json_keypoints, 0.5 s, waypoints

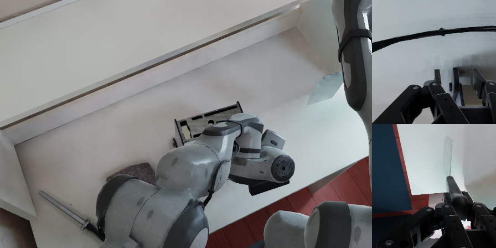R 338 -542 478, -1 -7 -100, 99 -14 0, 19. L 349 -302 23, 45 -6 -89, 13 99 0, 43. Camera 53 59 1256, 35 -17 -92, -44 -90 0
{"right": {"points": [339.6, -534.0, 597.3, 318.7, -539.4, 477.6, 357.4, -544.7, 477.5]}, "left": {"points": [295.3, -294.3, 129.7, 353.2, -270.3, 22.6, 344.6, -333.1, 22.7]}}

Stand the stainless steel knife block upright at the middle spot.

{"right": {"points": [342.0, -522.2, 598.7, 330.6, -528.9, 479.0, 350.5, -531.6, 478.9]}, "left": {"points": [267.3, -283.8, 266.5, 325.2, -259.1, 159.6, 317.1, -321.9, 159.4]}}
